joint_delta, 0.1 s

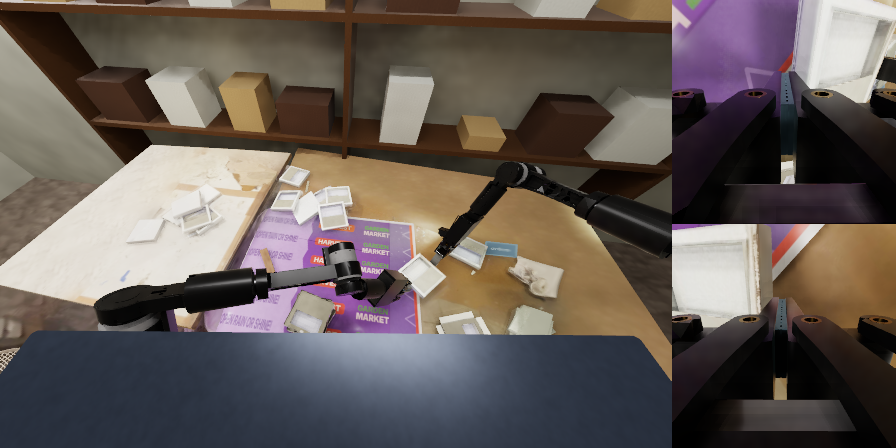R joints -19 49 -55 104 81 -28, 493 -339 73, -21 27 -94, 57 -74 -35, 0. L joints 37 103 -59 141 -39 56, 402 -228 64, 32 -58 -75, 53 -54 65, 0. Torso joints 324. Base. Camera 110 -2 773, 61 1 -79, 1 -100 0

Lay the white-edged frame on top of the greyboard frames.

R500498489501500517500 L495483482487501512500 B500500500
